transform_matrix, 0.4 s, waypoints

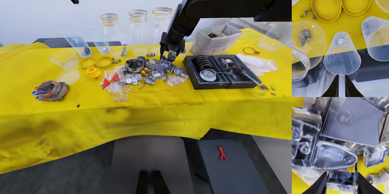R 598 -70 30, 20 19 -96, 17 96 23, 37. L 663 279 215, 12 -2 -99, 16 99 0, 8. Base. Camera 215 26 289, 50 0 -87, 0 -100 -1
right matrix: -0.964 0.173 0.204 0.598 0.213 0.958 0.191 -0.070 -0.162 0.228 -0.960 0.030; gripper: 0.037
left matrix: -0.980 0.159 0.118 0.663 0.157 0.987 -0.023 0.279 -0.120 -0.004 -0.993 0.215; gripper: 0.008
base: 0.000 0.000 0.000

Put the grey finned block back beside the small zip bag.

right matrix: -0.961 0.176 0.213 0.599 0.217 0.958 0.187 -0.070 -0.171 0.226 -0.959 0.024; gripper: 0.031
left matrix: -0.980 0.157 0.118 0.663 0.156 0.988 -0.023 0.280 -0.120 -0.004 -0.993 0.215
